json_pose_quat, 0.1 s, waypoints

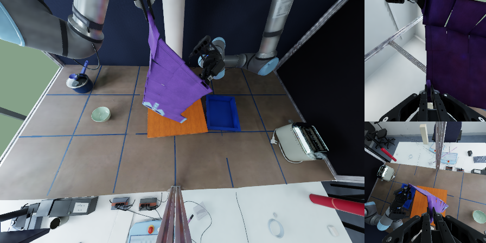R 506 -61 691, 18 22 -96, 24 -96 -18, 12. L 565 120 522, 92 -37 8, -16 -58 -79, 12. Camera 861 -1 815, -41 7 -91, 5 100 5
{"right": {"position": [0.506, -0.061, 0.691], "rotation": [0.101, -0.984, -0.111, -0.101], "gripper": 0.012}, "left": {"position": [0.565, 0.120, 0.522], "rotation": [0.197, -0.538, 0.411, -0.709], "gripper": 0.012}}

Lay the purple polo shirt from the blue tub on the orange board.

{"right": {"position": [0.497, -0.065, 0.688], "rotation": [0.100, -0.980, -0.144, -0.097], "gripper": 0.000}, "left": {"position": [0.552, 0.122, 0.526], "rotation": [0.183, -0.560, 0.436, -0.680], "gripper": 0.000}}
